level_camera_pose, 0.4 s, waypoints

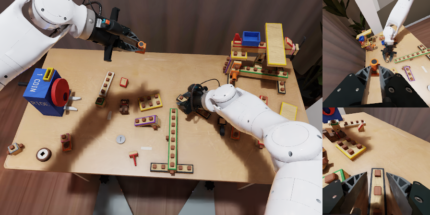R 87 815 474, -57 70 44, 61 0 79, 49. L -72 496 479, 74 64 19, -16 44 -88, 14. Camera 829, 0 88 47, 100 0 0
R522704369443570544561500579049 L482624370574564519484544412014

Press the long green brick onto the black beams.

R522704369444570544561499579050 L482624370574564519484544411000
